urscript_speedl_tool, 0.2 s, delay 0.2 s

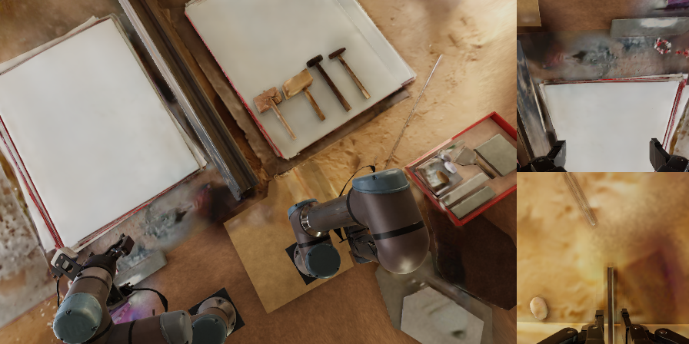R 420 1391 75, 3 99 -10, 53 -10 -84, 19. L -407 890 -40, -25 88 41, -86 -1 -52, 87. Camera 1408, 0 98 18, 100 0 0

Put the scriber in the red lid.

speedl(in_tool([0.001, 0.002, 0.010, 0.00, 0.00, 0.00]), a=5) # right
rq_move(196) # right
speedl(in_tool([0.000, 0.000, 0.000, 0.00, 0.00, 0.00]), a=5) # left
rq_move(1) # left
